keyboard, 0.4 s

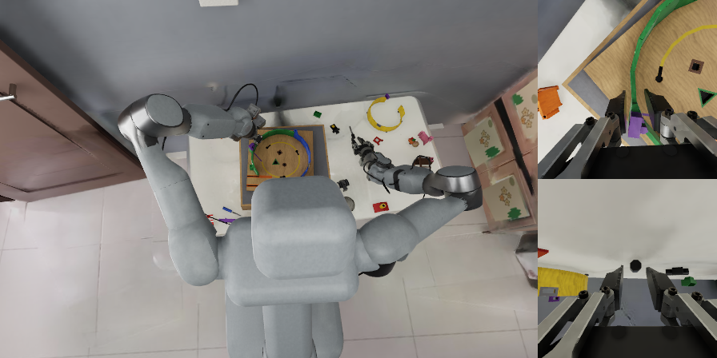R 412 1296 621, -16 57 81, -98 0 -19, 30. L -56 1165 550, 16 97 20, 80 -1 -61, 22. Camera 1316, 0 95 31, 100 0 0

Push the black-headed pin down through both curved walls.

R> a1 f3 w8
